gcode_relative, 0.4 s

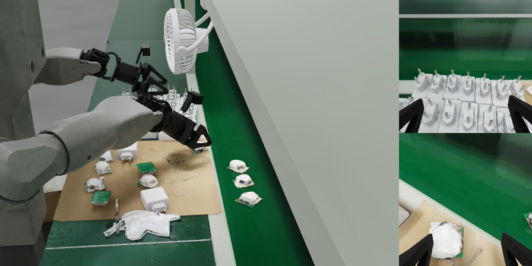R 535 27 55, 68 40 -61, 52 -86 1, 70. L 443 235 133, 93 -1 -37, -1 -100 0, 89. Camera 423 -1192 678, 8 89 -44, 100 -9 0

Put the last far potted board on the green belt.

T1 G91 G1 X-13.0 Y12.6 Z-0.1 A0.6 B0.5 C-1.2 S71.5
